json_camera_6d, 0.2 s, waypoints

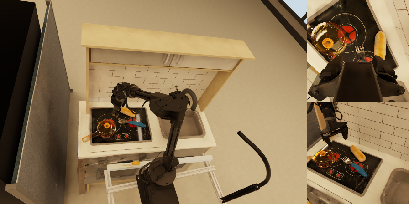R -149 32 891, -24 51 83, 36 -74 56, 56. Camera 856, 25 -59 -77
{"arm": {"position": [-0.149, 0.032, 0.891], "rotation": [-0.902, -0.431, 0.003, 0.358, -0.744, 0.564], "gripper": 0.056}}

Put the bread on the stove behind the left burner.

{"arm": {"position": [-0.140, 0.026, 0.919], "rotation": [-0.907, -0.421, 0.002, 0.343, -0.737, 0.582], "gripper": 0.056}}
